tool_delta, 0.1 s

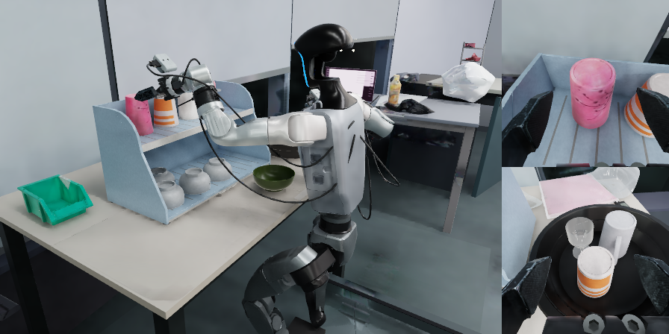R 204 367 1417, -68 42 61, 68 3 74, 83. L -290 203 1054, -86 31 40, 43 1 90, 83. Camera 528, 0 37 93, 100 0 0

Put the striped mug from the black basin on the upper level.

R493508499498500498501 L500500500500500500501
